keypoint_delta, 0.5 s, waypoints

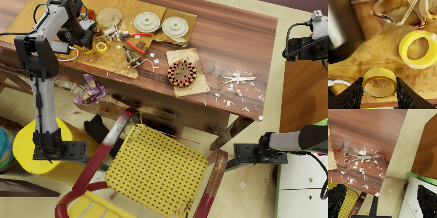R 450 590 427, 0 90 44, 100 0 0, 94. L -362 846 650, 6 100 4, 93 -4 -36, 44. Camera 888, 1 93 36, 100 -1 0

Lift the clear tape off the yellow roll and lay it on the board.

R500500500 L500514500447502501527498469
